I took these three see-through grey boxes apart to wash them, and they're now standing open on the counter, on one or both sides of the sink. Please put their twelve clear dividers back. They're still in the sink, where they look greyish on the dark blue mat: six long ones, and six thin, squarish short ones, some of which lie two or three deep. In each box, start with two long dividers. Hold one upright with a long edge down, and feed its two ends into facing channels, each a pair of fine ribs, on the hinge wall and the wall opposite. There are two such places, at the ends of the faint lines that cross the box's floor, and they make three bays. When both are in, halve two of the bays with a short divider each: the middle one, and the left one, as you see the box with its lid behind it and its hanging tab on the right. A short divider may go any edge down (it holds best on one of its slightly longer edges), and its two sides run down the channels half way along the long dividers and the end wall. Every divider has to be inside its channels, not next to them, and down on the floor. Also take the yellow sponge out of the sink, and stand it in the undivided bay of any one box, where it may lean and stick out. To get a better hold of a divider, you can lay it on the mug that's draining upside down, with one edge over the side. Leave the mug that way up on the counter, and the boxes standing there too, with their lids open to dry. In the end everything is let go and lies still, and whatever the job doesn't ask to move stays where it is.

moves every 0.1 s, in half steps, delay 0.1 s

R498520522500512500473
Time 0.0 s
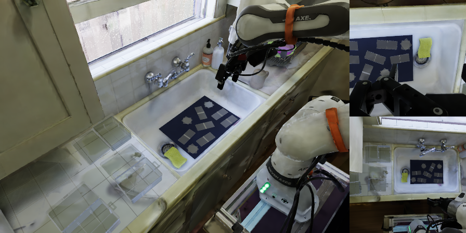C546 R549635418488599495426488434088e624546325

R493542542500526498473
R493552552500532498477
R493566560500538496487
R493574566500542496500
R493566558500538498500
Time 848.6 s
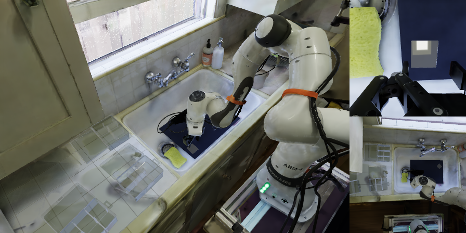C546 R526747434501600502575498566061e594591431

hold
hold
hold
hold
R502516500500502500495
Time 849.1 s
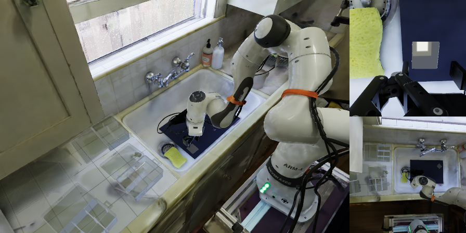C546 R525748435500600502575498566061e594592431

R502532502500502500495
R502532502
R500538500
R498536500
R498532500
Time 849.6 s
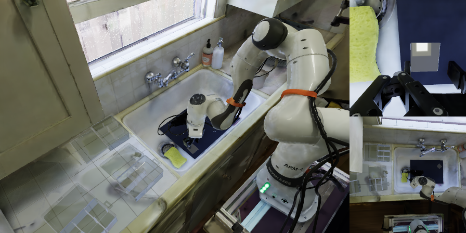C546 R526753435501600503575498566056e593595432

R496528502
R496524502
R496522502
R496520502
R496518500
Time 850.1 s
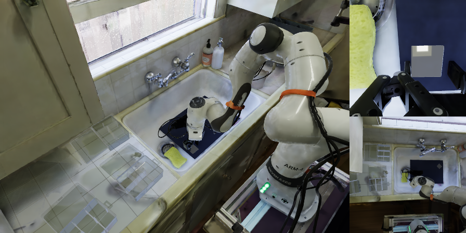C546 R526757435501600502575498566056e592599433

R498516500
R498514500
R498510502
R498506502
hold
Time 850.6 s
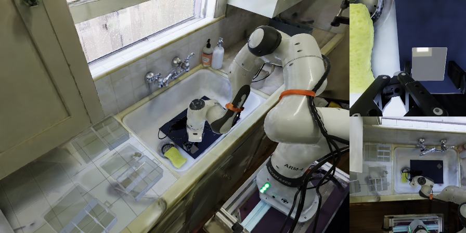C546 R526760435501600502575498566056e592602433

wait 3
R498504500
R500510500
R500510500
R500508498
R500504498500500500460
R498502500500500500460
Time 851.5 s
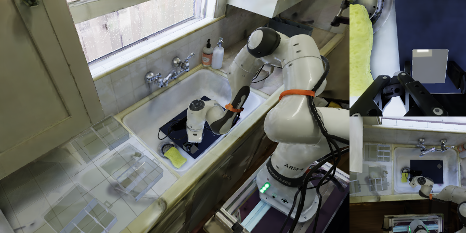C546 R526761435501600503576498565053e592603433

R498502498500500500460
R498504496498500500460
R498504496498500500460
R498504496498500500460
R498504496
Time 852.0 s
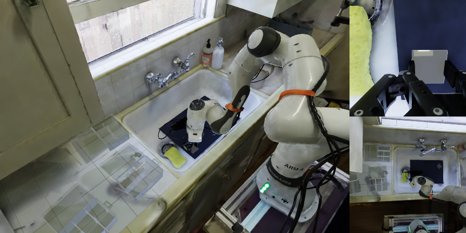C546 R526760435500600503576498566045e592602433

R498504496
R498504496
R498504496
R498504496
R498504496
R498504496
R498504496
R498504496
R498504496
R498504496
R498504496
R502476500498504500490
R504448504498508500490
R516430516498518500490
R529414529500528500490
R549412543500540498490
R563416547500548498490
R569422548498554498490
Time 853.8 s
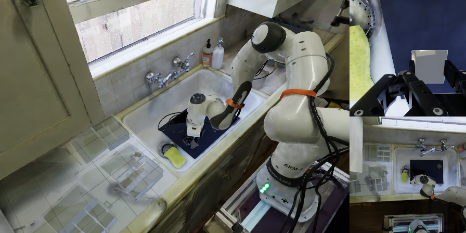C546 R528753442500600503586499552045e596597432

R569428546498556498490
R565430543498556498490
R563432543498556498490
R561432543498556498490
R561432543498556498490
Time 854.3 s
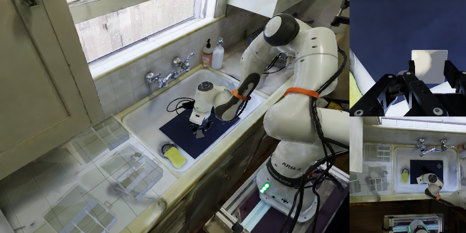C546 R537745453500600502598499519045e603590430

R563432543498556498490
R563432541498556498490
R565432539498556498490
R565434539498556498490
R565434539496556496490
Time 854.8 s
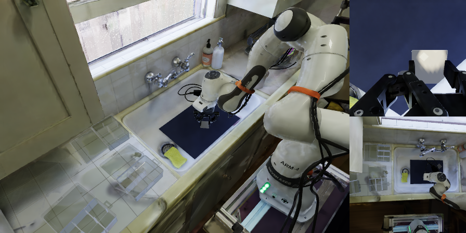C546 R544738463500600502599500488045e609585427

R565434537496556496490e523442465
R565436539496556496490e519444466
R565436541498556494490
R565438543498556494490
R565438543498556494490
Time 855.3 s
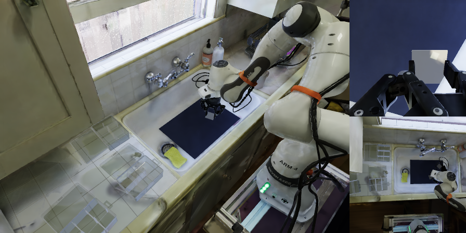C546 R554729474499600501587502451045e613579423

R565440543496556494490
R567440544496556494490
R565440543496556496490
R565440541496556496490
R565442541494556496490
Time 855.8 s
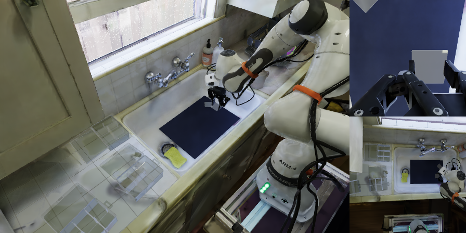C546 R562722485499600502565502424045e616575420

R565442539494556494490
R563442539494556494490
R561442539494556496490
R561442537494556496490
R561442535494556496490
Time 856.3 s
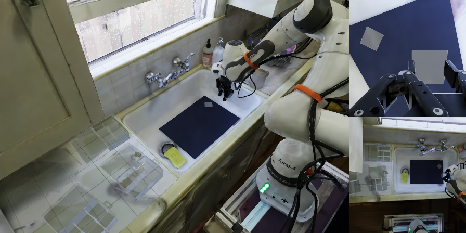C546 R572715496499600502535502406045e618573418

R563442531494556496490
R565442529492556498490
R567440526492556498490
R569440524492556498490
R572440520494556496490
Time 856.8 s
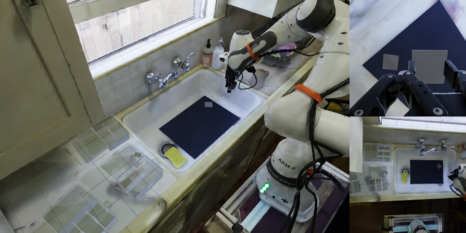C546 R580708504499600502504502400045e619571417

R572442518492556496490
R572442512492556496490
R574440510492556498490
R576440506492556498490
R578438502492556498490
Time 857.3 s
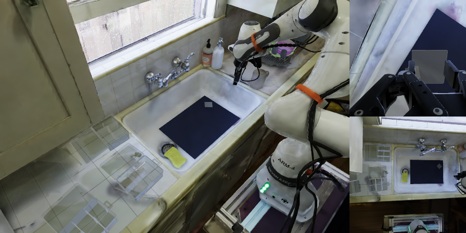C546 R592699512499600503466502406045e619569415

R578438498492556498490
R576438496492556498490
R576438492492556500490
R576438492492556500490
R576438490492556500490
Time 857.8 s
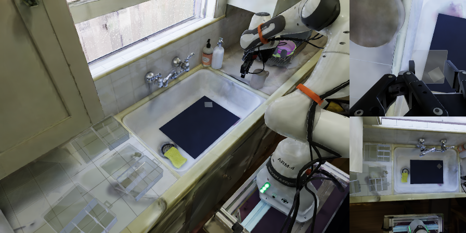C546 R603692517500600503438502421045e620567413

R576438490492556500490
R572446490492554500490
R566454487492548502490
R548466483492534502490
R536488481492522502490
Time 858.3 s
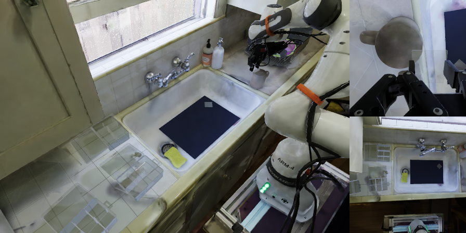C546 R617684520501600504415503447045e621565411

R526504481490512502490
R520512480490508502490
R516514484490506502490
R512516484492504502490
R510516486492502502490
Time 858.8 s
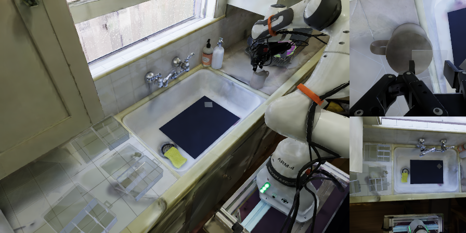C546 R620685520501600503413502452045e622566412

R508516486492502502490
R508516488494500502490
R506516488494500502490
R506512490
R506508490
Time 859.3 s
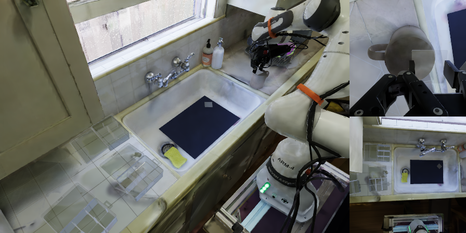C546 R621689520500600501412501452045e623568413

R506502492
R506500492
R508498490
R508498490
R506498490
R504496490
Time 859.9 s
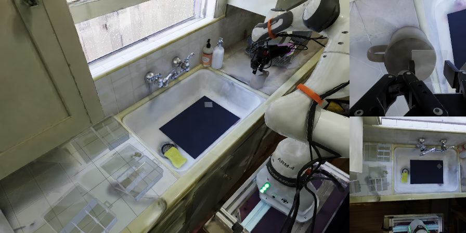C546 R621690520500600501412501452045e623568413

R502496492
R502496492
R500496494
R500496496
R498496496
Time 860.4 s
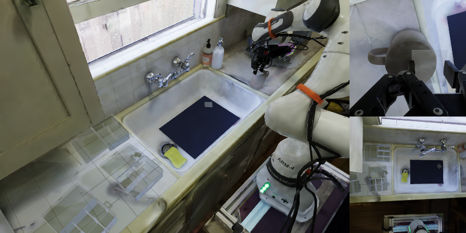C546 R622690519500600500412500452045e623568413

R498496498
R498496498
R498496498
R498498498
hold
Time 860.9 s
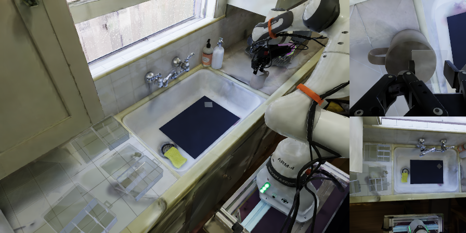C546 R622689519500600500412500452045e623568413

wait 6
R500502498
R500506498
R500506498
R498506498
R498506498500500500516
R498506498500500500516
R498506498500500500516
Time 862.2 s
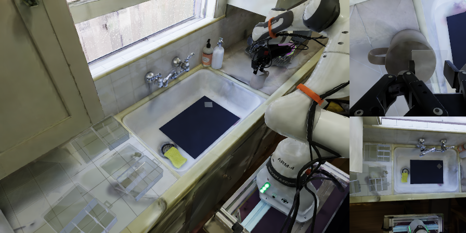C546 R622689519500600500412500452049e623568413

R498506498500500500509
R500504498
R500504500
hold
hold
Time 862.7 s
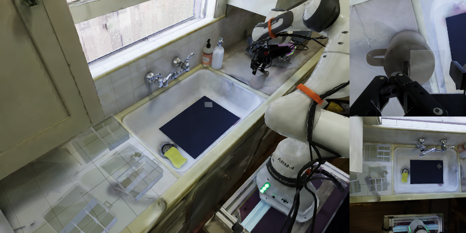C546 R621690518500600499412499452061e623568413

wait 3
R500484502
R498468502
R488450496
R480436490
R470440479504500490500
R467450471506502480500
R463470465513502466500
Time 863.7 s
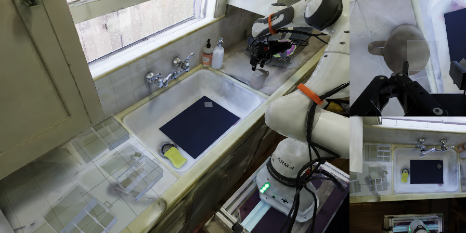C546 R618682519501600502413502451061e620564410

R461486467521504456500
R461496469525504451500
R463498467527504451500
R469494469529504451500
R473490473531504451500
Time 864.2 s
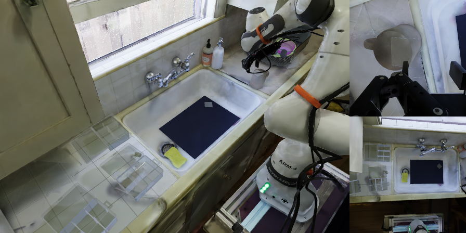C546 R610683514528595514418532453061e609557407

R476490479531504451500
R476490483533502453500
R482492488531502453476
R488494492531504451476
R496496498531504451480
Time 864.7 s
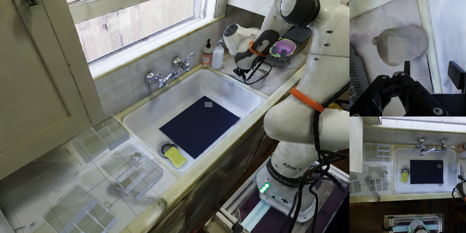C546 R605684511552581528430559459052e598556407

R498502504533504451490
R502510510533502451500
R504518514533502451500
R506522518531500453500
R503522524531500455500
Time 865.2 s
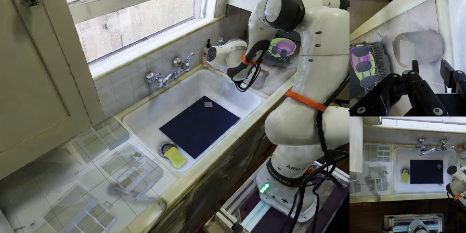C546 R605686508575553539455585472036e588560411

R503516530529500461500
R501510534527500465500
R503504536525498471500
R503498536521498474500
R503496536518498478500
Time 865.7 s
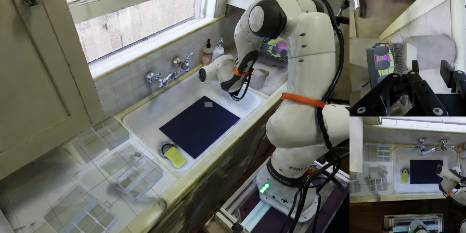C546 R607689508584532544473595482036e582569417

R503494534518498480500
R505494534516498484500
R507496534516498486500
R511496534512496490500
R513496536512496492500
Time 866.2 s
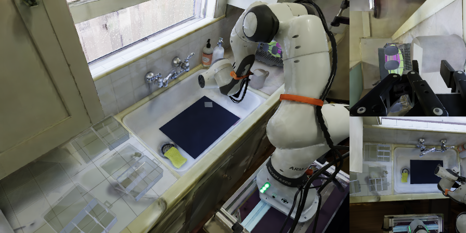C546 R610689510586523545481597487036e579573420

R509496532510496494500
R507496532510498496500
R505496530508498498500
R505498530508498498500
R507498530508496498500
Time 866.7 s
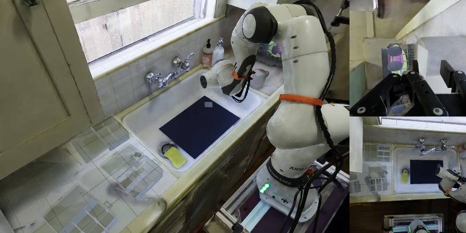C546 R613688512587521545483598488036e580574420

R509498532506496498500
R507500530506496500500
R503502528506496500500
R499504526506496500500
R495506524506496502500
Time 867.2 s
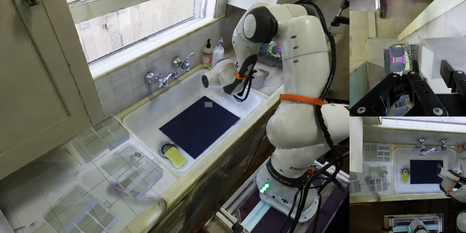C546 R615687513587519546484598489036e580574421

R493506524506496502500
R493506524506496502500
R496506520
R498506514
R498504508
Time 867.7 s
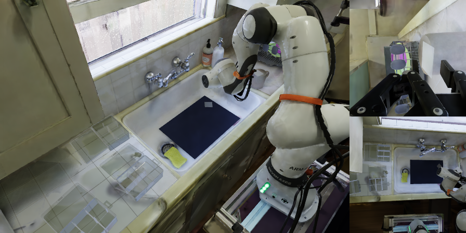C546 R615687515586519547483598490036e580575421

R498502504
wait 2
R498496498
R498496498
R498496498
R498496498
R498496498
R500496498
R500496498
R502496496
R502496496
R502498496
R500498496
R500498496
R500498496
R500498496
R506496500
R510496502
R514496504
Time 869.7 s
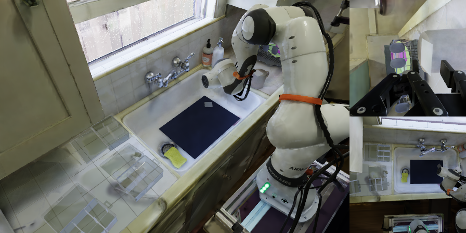C546 R615688517586519548483598491037e580576422

R518498506
R518500510
R518500512
R514502510
R510502510
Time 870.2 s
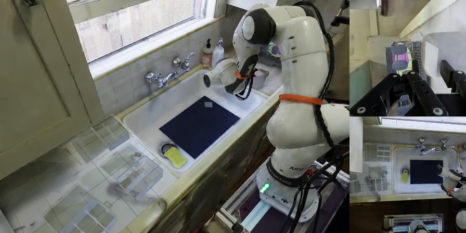C546 R618687517586518547484598492037e580576422

R506504508
R504504508
R504504508
R504504508
R504504506
R502502504
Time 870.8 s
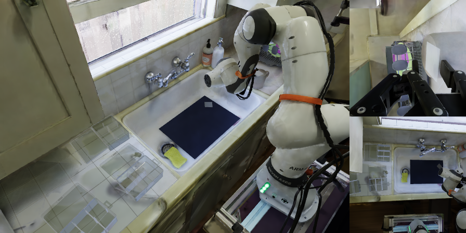C546 R619687518586518548484598492037e581576422

R500502504
R496502502
R496500502
hold
hold
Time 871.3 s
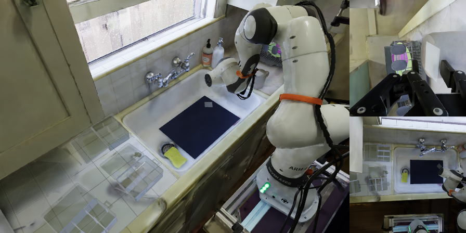C546 R618687518586519548483598492037e582576422

hold
hold
hold
hold
hold
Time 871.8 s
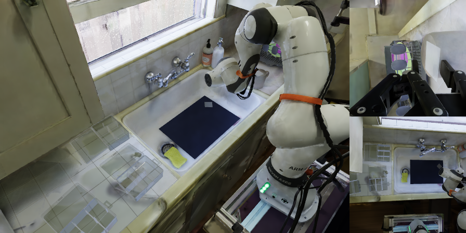C546 R618687518586519548483598491037e582576422

R500500500500500500463
R500500500500500500463
R500500500500500500467
R500500500500500500477
R500500500500500500488
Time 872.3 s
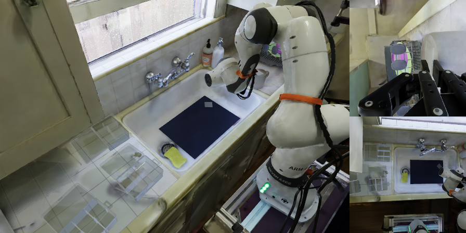C546 R618687518586519548483598491002e582575422

hold
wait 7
R490480492
R478460486498498500499
R459452465496494504499
R443450445496490506499
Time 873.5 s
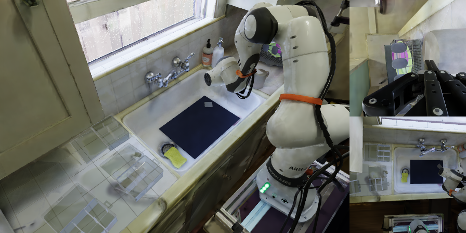C546 R616685519585520549483598490001e582573420

R453462439496490506499
R450474427494488508499
R446484421492484510499
R438492415492482512499
R454490431496486510499
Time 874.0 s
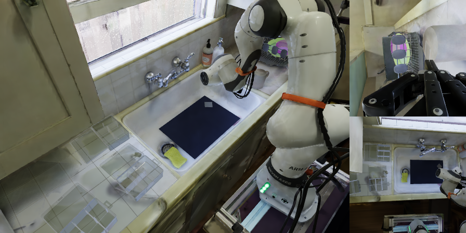C546 R605681510580526554480597484001e581565414

R452488431496484510499
R448490429498484512499
R438492423496480514499
R451492435500484512499
R450490433498484512499
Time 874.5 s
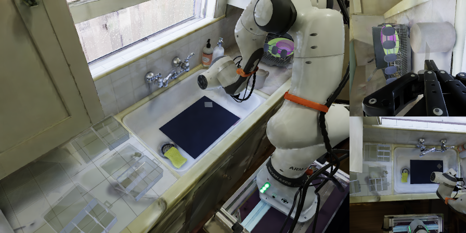C546 R594681499572533560476594476001e581558406

R448490431498482512499
R438490425496480512499
R451488437500484510499
R450488433498484510499
R448490431498484512499
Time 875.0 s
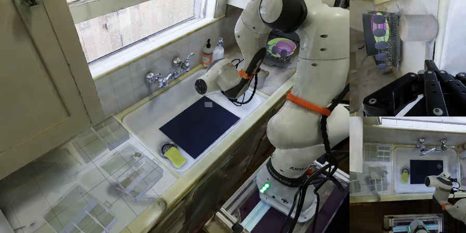C546 R584681490564539566475592469001e580552399

R440492425496482514499
R453490437498486512499
R453488435498486512499
R450488431496486512499
R442490425494484512499
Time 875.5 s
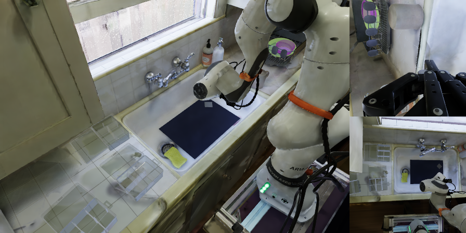C546 R573681480554546570474589462001e580548392

R455488437496488510499
R454488433496488510499
R452488429494488510499
R444490423492486510499
R457488435494490508499
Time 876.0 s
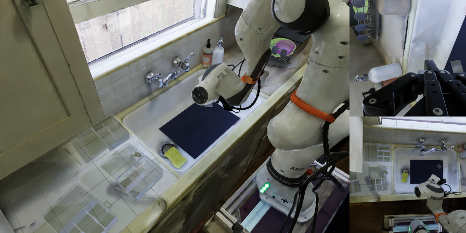C546 R562681470544552573474585454001e580544385

R455488435492490508499
R452488433490488508499
R444490425488484508499
R459488439492488504499
R457486437492488504499
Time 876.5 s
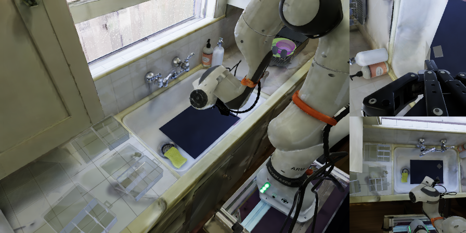C546 R550681459534559574476581447001e579542378

R454488433492488504499
R444490427490484506499
R457488441492488506499
R457488439492488504499
R453488437490488504499
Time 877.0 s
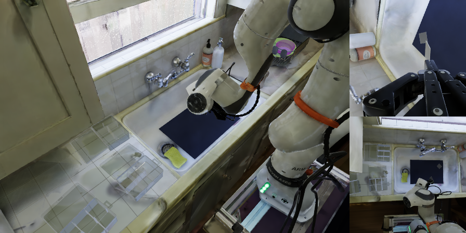C546 R540681449525564573480577440001e579540372

R444490429488484504499
R457488443492488504499
R457488441492488504499
R453490437490488504499
R444492429488484504499
